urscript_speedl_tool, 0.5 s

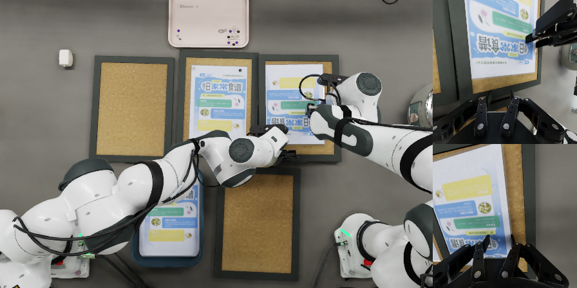R 371 1215 214, -9 99 -7, 99 8 -12, 56. L 246 1213 69, 50 86 1, 86 -50 -1, 50. Camera 1267, 0 100 9, 100 0 0

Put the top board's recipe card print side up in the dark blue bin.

speedl(in_tool([-0.002, -0.010, -0.022, 0.23, -0.27, -0.09]), a=5) # right
rq_move(96) # right
speedl(in_tool([-0.001, -0.001, -0.001, 0.00, 0.00, 0.00]), a=5) # left
rq_move(110) # left
